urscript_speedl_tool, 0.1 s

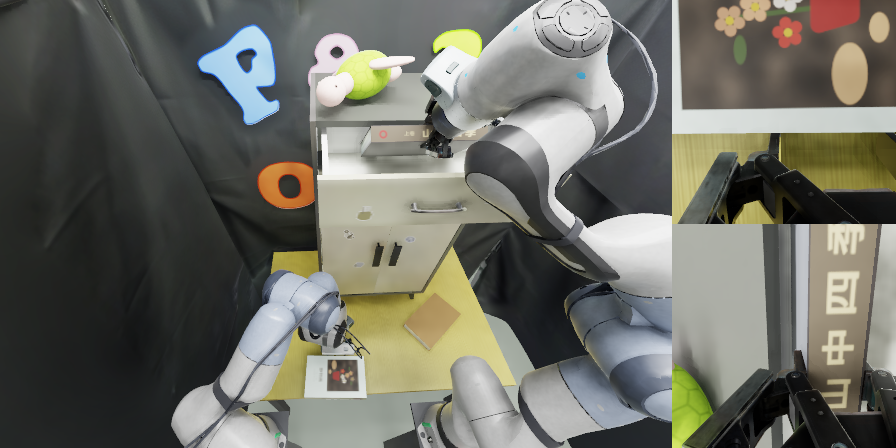R 210 286 545, -4 71 71, 4 71 -71, 38. L 13 1291 364, 0 96 -29, -100 0 0, 74. Camera 1309, 1 73 68, 100 -1 0

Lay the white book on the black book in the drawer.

speedl(in_tool([0.000, 0.000, 0.000, 0.00, 0.00, 0.00]), a=5) # right
rq_move(254) # right
speedl(in_tool([0.024, 0.000, 0.010, -0.01, 0.03, 0.00]), a=5) # left
rq_move(41) # left
